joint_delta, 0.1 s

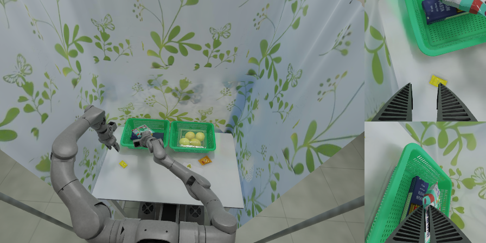R joints -37 4 -60 -75 -52 -33 50, 673 244 148, 64 44 -63, 60 24 77, 7. L joints -33 48 134 -68 -101 73 -14, 544 409 148, 6 -2 -100, -24 -97 0, 53. Camera -103 -61 1245, 65 1 -76, 6 -100 3

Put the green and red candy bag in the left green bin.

R540569506632534540473493 L483488530502479487499501
